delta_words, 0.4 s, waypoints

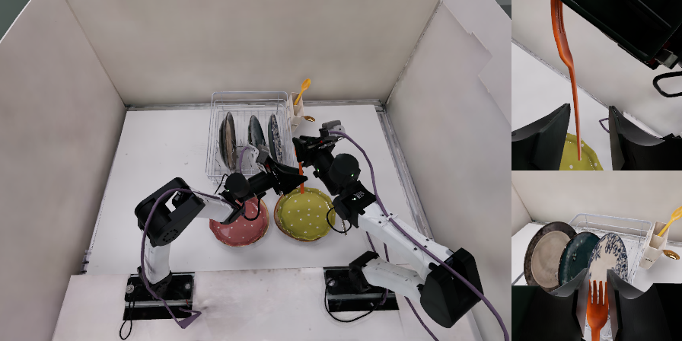R 121 666 507, -43 -5 90, 89 13 43, 20. L 127 746 438, 89 -27 38, 18 -55 -82, 40. Camera 968, 0 86 52, 100 1 0

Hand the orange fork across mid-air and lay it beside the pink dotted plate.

R up 1 tipaway 0 close 20 L right 3 down 15 away 2 tipnear 2 ccw 1 tipleft 2 open 1
